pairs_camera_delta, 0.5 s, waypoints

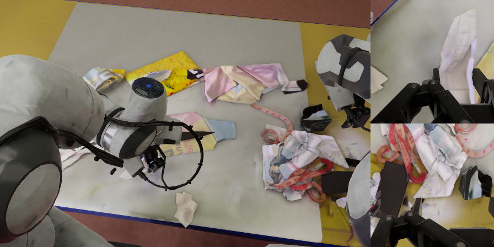R 414 -30 887, 0 51 86, -18 -85 50, 88. L -118 117 966, -11 58 81, -66 -65 37, 47. Camera 968, 0 -51 -86

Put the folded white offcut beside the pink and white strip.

R: position x=+0 y=+0 z=+0 grip=-1 | L: position x=-137 y=-99 z=+60 rotation rx=-2.0 ry=-6.0 rz=-8.5 grip=-41
